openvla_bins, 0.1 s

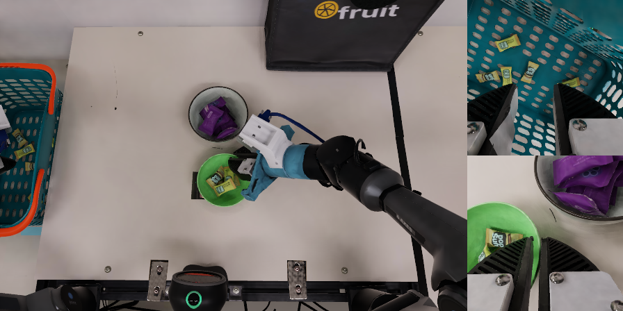R 8 8 676, -63 -1 77, 50 -77 40, 6. L -489 -3 698, 8 20 98, 48 85 -21, 33. Camera 847, -1 -27 -96

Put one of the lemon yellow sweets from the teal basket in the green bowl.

128 128 128 128 128 128 0 122 131 146 125 126 132 91
